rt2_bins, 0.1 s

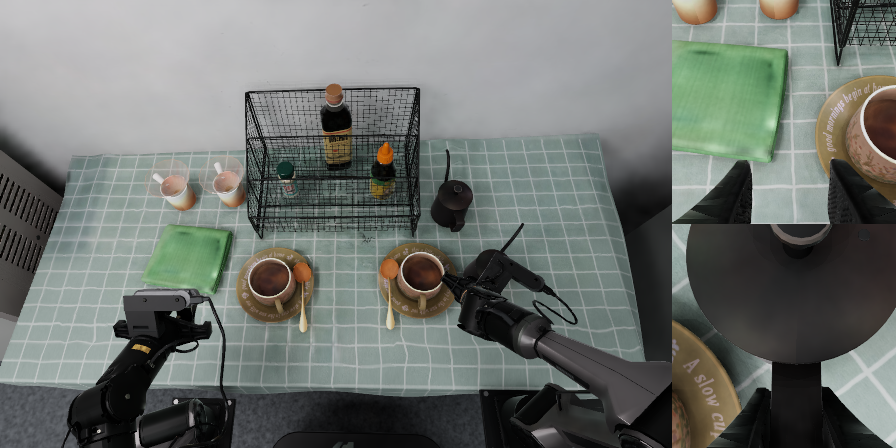R 224 -245 70, 37 -24 -90, -60 -80 -4, 17. L 186 286 202, 74 -4 -67, -5 -100 0, 30. Camera 0 -2 873, 43 3 -90, -2 -100 -5

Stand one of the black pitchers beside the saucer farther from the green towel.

0 128 128 128 128 127 128 255 128 128 128 128 128 128 179
